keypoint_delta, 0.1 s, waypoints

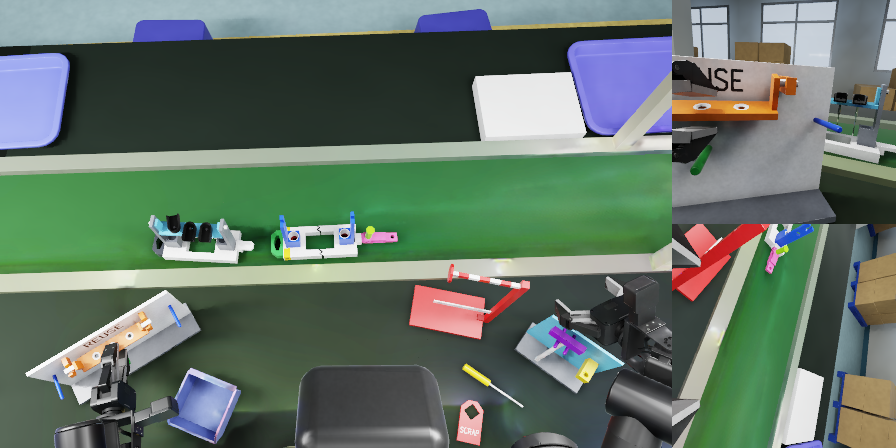R 452 1000 274, -33 57 75, 92 1 39, 107. L -481 1119 171, -21 23 95, 14 97 -21, 29. Camera 1252, -2 92 38, 100 2 0

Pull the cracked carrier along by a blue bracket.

L501499500499506499497498501
